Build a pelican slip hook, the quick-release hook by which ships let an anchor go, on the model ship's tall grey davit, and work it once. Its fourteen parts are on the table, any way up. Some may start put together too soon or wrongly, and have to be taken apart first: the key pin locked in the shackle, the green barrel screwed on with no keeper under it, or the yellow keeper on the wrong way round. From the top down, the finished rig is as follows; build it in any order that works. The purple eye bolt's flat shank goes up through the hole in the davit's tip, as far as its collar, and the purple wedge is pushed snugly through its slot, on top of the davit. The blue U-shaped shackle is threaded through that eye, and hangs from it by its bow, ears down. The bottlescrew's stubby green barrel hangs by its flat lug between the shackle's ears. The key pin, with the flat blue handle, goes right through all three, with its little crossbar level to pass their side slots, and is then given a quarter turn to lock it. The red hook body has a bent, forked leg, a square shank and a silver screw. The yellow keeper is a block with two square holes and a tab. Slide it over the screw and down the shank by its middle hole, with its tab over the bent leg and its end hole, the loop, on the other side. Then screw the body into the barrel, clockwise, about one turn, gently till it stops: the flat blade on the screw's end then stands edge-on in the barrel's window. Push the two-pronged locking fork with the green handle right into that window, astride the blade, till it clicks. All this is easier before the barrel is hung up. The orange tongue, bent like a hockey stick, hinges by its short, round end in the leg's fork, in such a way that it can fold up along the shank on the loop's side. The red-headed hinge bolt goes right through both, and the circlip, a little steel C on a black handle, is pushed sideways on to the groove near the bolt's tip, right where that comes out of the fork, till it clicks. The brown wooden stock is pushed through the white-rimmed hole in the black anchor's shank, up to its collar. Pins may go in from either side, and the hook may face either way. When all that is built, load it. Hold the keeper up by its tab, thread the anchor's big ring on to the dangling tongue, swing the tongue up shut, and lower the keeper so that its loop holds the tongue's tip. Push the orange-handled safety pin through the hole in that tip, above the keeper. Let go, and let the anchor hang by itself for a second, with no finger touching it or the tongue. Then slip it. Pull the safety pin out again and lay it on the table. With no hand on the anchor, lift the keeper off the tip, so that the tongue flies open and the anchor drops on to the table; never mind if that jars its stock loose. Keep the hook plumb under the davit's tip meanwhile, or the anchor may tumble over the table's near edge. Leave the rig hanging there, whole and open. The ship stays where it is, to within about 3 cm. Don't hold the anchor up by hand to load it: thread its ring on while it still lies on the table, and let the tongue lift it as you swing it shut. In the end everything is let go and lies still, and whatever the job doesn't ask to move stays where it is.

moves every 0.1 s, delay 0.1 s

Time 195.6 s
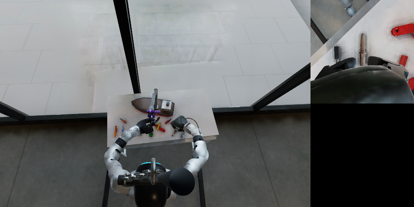C565 R536765330489597477419505558020e557712281 L496733330582446519524562575018e439721279

hold
hold
hold
R500505500
R500509499
R502511499
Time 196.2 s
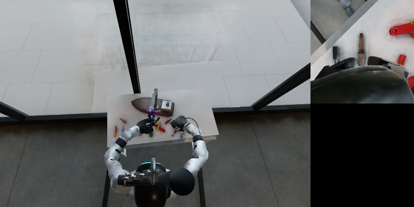C565 R536766331488597477420504559020e556712281 L496733330582446519524562575018e439721279

R502511498
R502510498
R503508498
R502507498
R502506498500499499496
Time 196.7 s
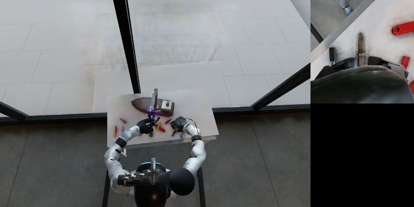C565 R536770330487597477420503560020e554714282 L496733330582446519524562575018e439721279

R501505498
R502504499500499499489
R501504499500499499490
R501504498500499499484
R502503498500499499488
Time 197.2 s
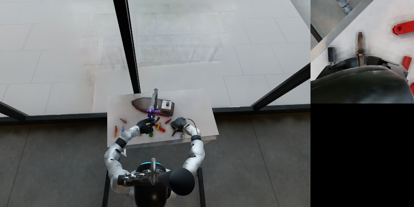C565 R536771331487597478420503559010e553714283 L496733330582446519524562575018e439721279

R501502498499499499494
R502502497499499498494
R501502498499499498495
R501502498
R503503498
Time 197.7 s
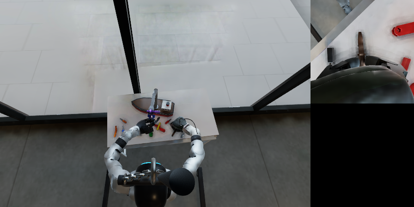C565 R535771330487597478419503558010e553714283 L496733330582446519524562575018e439721279

R502502499
R501501499
L500498497507496501490
L499497493514492503490
L499495491519490504490
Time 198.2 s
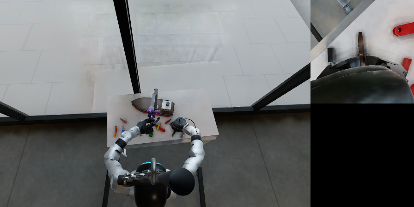C565 R535771330488597478419503558010e553714283 L496734329582445519521559578018e438723277

L498491493522489505490
L499491493522489505490
L499493492522489506490
L500494491522489506490
L500494490522490506490
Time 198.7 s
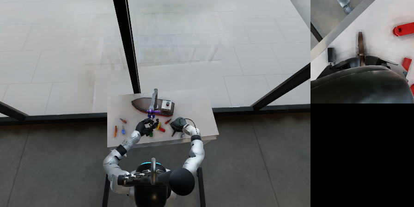C565 R535771330488597478419503558010e553714283 L495732326582446517504536593018e437727271

L501494489521490505490
L501494489521490505490
L502494489522490505490
L501495489522490506490
L500497489521490507490
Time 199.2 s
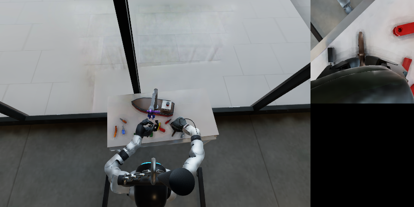C565 R536771330488597478419503558010e553714283 L494729322584447514485502599018e439731266

L500498489520490507490
L501497488521490506490
L502498488521490506490
L501499488521490507490
L501499488521490507490
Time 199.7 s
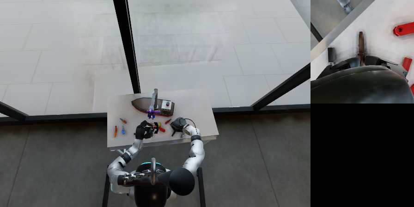C565 R536771330488597478419503558010e554714282 L494727319586450513469472591018e443734263

R499485499 L500498488521490506490
R499470499 L500498488520490506490
R491472502501499504495 L501500491513494505490
R480468501503497509495 L502501492511496504490
R476466496503495511495 L503501492511496504490
